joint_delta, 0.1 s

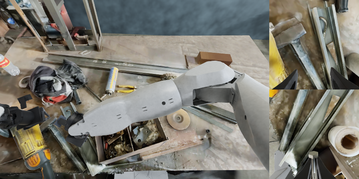R joints -70 0 106 100 -119 -43 -51, 301 301 191, 7 32 -95, 93 -36 -5, 8. L joints -50 67 27 -115 119 44 -43, 375 503 186, 27 -6 -96, 35 -92 16, 50. Torso joints -46. Base. Head 0 58. Camera 160 61 807, 53 0 -85, 0 -100 0

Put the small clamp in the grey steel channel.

R514526521473483506472492 L500500500500500500500501 B500500500 E500501
